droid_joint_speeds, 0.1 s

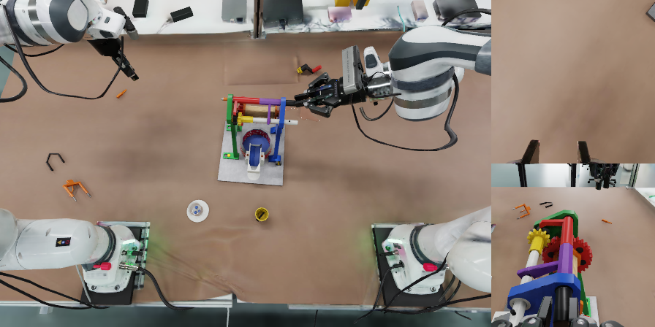R joints 37 -16 -2 -144 87 140 -119, 392 -114 322, 9 87 -48, 100 -9 3, 16. L joints 3 4 -9 -116 -7 121 52, 556 434 254, -2 -11 -99, -83 -56 8, 33. Camera -10 28 930, 33 2 -94, 0 -100 -3

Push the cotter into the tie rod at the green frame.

[0.00, 0.00, 0.00, 0.00, -0.01, 0.00, 0.01, 1.00, 0.08, 0.19, 0.11, 0.07, 0.07, 0.10, -0.04, 0.61]
